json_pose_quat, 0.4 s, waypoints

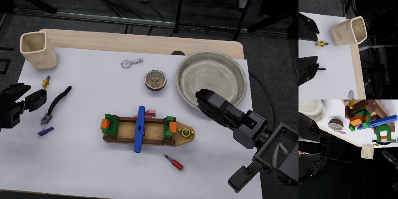R 415 -92 203, 62 75 -24, 5 27 96, 26. L 455 395 103, 78 -14 -61, -22 -97 -5, 34. Camera 155 21 759, 41 3 -91, 7 -100 0
{"right": {"position": [0.415, -0.092, 0.203], "rotation": [0.247, 0.217, 0.756, 0.566], "gripper": 0.026}, "left": {"position": [0.455, 0.395, 0.103], "rotation": [0.025, 0.889, -0.110, 0.443], "gripper": 0.034}}

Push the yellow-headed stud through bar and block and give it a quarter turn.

{"right": {"position": [0.415, -0.091, 0.203], "rotation": [0.247, 0.218, 0.756, 0.566], "gripper": 0.025}, "left": {"position": [0.460, 0.408, 0.071], "rotation": [0.034, 0.897, -0.049, 0.439], "gripper": 0.035}}
